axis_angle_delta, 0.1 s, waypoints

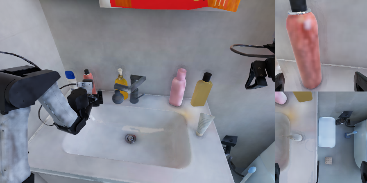R 278 -360 307, 44 -1 -90, -2 -100 0, 98. L 466 260 92, 98 15 -13, 15 -99 -4, 83. Camera -79 -21 554, 77 7 -63, 8 -100 0

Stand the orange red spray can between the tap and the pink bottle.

right position: 0.0 0.0 0.0
left position: 0.1 1.7 1.0; rotation: -0.25 -0.61 0.76 6.4
